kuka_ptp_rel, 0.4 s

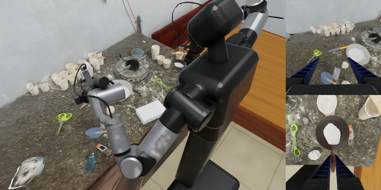R joints -59 -105 64 -136 -84 58 -36, 271 -306 63, 20 7 -98, 0 -100 -7, 16. L joints -14 47 30 -131 59 88 83, 438 325 210, 78 -20 -59, -25 -97 0, 103. Camera -182 639 904, 45 -50 -74, -74 -67 0

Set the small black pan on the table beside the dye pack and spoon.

R: PTP_REL {A1 3.11, A2 4.09, A3 3.14, A4 1.77, A5 7.13, A6 -2.55, A7 2.70}
R: GRIP(0.0)
